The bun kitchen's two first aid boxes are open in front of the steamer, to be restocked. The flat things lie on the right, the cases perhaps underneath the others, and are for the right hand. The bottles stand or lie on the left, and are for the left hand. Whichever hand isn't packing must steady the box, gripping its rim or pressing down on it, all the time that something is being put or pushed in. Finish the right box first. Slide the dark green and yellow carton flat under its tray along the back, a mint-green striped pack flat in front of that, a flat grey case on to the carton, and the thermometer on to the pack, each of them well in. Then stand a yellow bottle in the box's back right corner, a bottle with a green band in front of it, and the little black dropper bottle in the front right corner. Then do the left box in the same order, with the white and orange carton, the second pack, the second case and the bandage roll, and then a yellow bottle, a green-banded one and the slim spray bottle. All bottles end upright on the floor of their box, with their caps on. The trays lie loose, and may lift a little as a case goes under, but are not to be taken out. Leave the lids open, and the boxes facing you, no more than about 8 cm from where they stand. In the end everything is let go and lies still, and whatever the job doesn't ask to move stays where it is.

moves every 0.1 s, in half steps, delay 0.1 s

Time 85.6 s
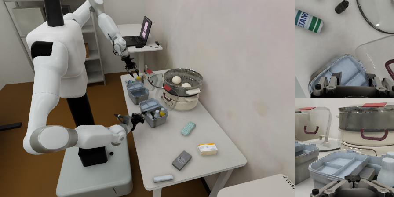C537 R499687459550520585586502449000e412617339 L475671551539592500591462485046e398540595

L505510616530528505500
L514514620531528507500
L523516614529528507500e619454400
L525516598523524505500e606480411
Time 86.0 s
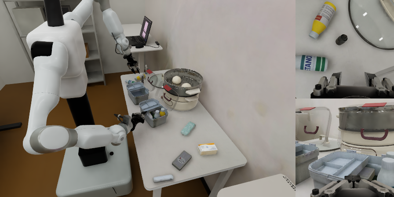C537 R499687459550520585586502449000e412617339 L477673574536593509585471457046e416523580

L518518582521518507500
L516512557515512505500
L514508536510508502500e541508464
L508502520e526504477
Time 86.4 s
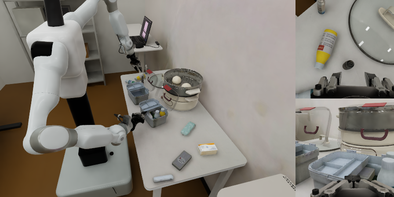C537 R499687459550520585586502449000e412617339 L481676588534592517580481443046e431522567

L500502508
L500500500
hold
hold
